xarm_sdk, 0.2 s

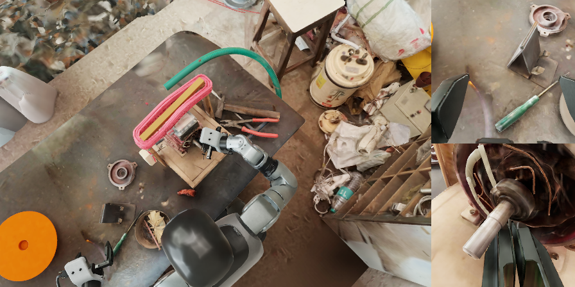R 302 -159 83, 69 54 -47, 62 -79 0, 2. L 223 288 141, 76 -28 -59, -32 -95 3, 82. Camera 66 -58 1008, 20 -15 -97, -64 -77 -1
right.set_servo_cartesian([302.5, -159.1, 83.0, -179.6, -61.8, 37.7])
right.set_gripper_position(17)
left.set_servo_cartesian([223.3, 287.7, 141.0, 176.6, -54.1, -16.0])
left.set_gripper_position(850)

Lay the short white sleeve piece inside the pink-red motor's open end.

right.set_servo_cartesian([304.7, -156.4, 78.9, -179.0, -61.7, 36.9])
right.set_gripper_position(0)
left.set_servo_cartesian([223.3, 287.8, 141.1, 176.7, -54.1, -16.1])
